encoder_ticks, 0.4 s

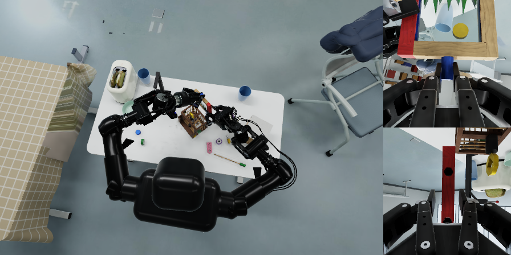R joints 59 -43 26 100 -102 28 -4, 464 -91 263, 61 59 -53, -72 70 -4, 37. L joints -87 21 -15 -74 -111 34 -11, 505 -42 335, 50 -66 -56, 70 69 -19, 17. Camera 10 -71 1444, 28 5 -96, 14 -99 -1
2722,1556,2344,3181,887,2362,2002,37,1058,2292,1877,1201,787,2435,1924,17

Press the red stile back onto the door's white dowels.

2715,1486,2362,3243,915,2369,2007,38,1027,2298,1928,1203,756,2407,1934,3
